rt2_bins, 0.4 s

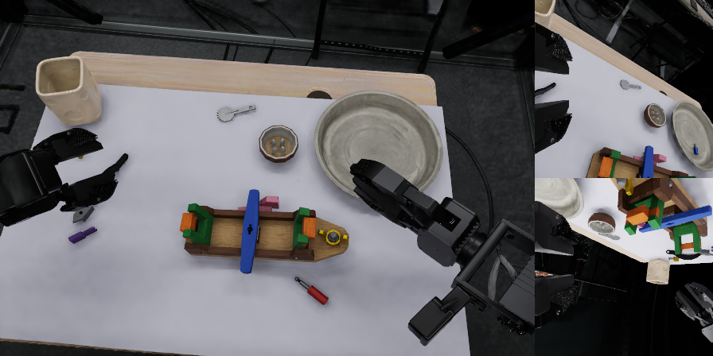R 415 -92 203, 62 75 -24, 5 27 96, 26. L 423 290 181, 63 -38 -67, -77 -43 -48, 34. Camera 155 21 759, 41 3 -91, 7 -100 0

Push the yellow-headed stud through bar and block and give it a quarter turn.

0 128 128 128 128 128 128 176 133 144 127 109 133 159 147
